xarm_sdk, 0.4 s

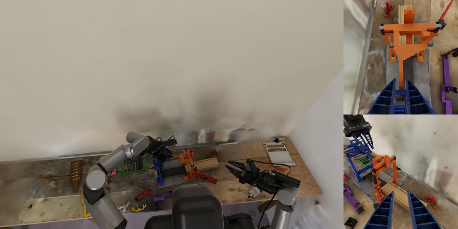R 329 -283 269, 68 66 -32, 70 -71 0, 22. L 446 31 222, 6 -57 -82, -99 -10 0, 15. Camera -65 41 1203, 65 -4 -76, -9 -100 -3
right.set_servo_cartesian([328.9, -282.5, 268.7, 179.9, -71.4, 44.6])
right.set_gripper_position(186)
left.set_servo_cartesian([446.0, 31.4, 222.0, -179.8, -35.0, -84.2])
left.set_gripper_position(127)

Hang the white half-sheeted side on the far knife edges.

right.set_servo_cartesian([330.2, -289.8, 268.6, 204.5, -66.1, 16.4])
right.set_gripper_position(346)
left.set_servo_cartesian([474.2, 46.8, 242.1, -179.3, -36.1, -85.3])
left.set_gripper_position(124)
